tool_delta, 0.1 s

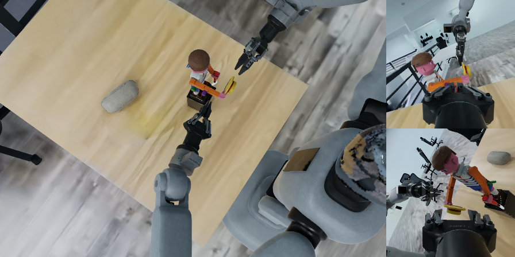R 134 1016 430, -61 45 -65, -8 79 61, 63. L 37 1022 318, 37 22 90, 81 40 -43, 6. Camera 1356, -1 97 22, 100 1 0

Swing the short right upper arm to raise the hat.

R511509496502501481501 L492489498502502518499
